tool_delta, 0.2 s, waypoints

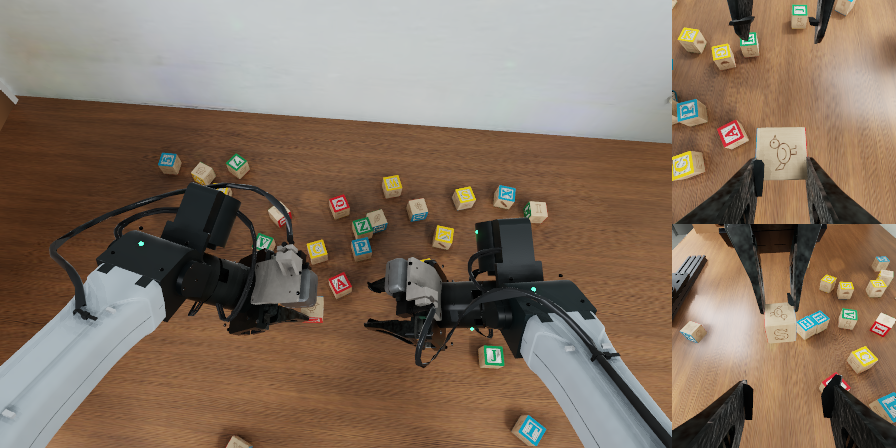R 49 577 153, -89 45 11, 14 4 99, 54. L -54 591 157, 72 70 -5, -3 -3 -100, 32. Camera 747, -1 90 43, 100 1 0

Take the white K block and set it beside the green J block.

R509501518502503497499 L520494503498503506468
